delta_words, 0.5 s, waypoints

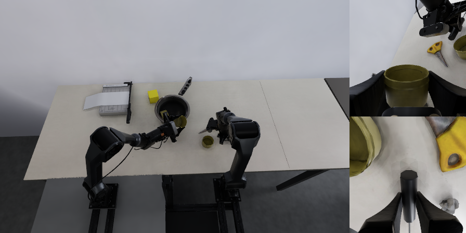R 289 1001 486, 21 98 -7, 39 -1 92, 22. L 30 879 514, 77 24 59, 29 70 -65, 61. Camera 1031, 0 85 53, 100 0 0

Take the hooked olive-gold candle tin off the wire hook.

R right 2 down 7 near 7 tipnear 2 cw 1 close 22 L tipaway 0 close 40
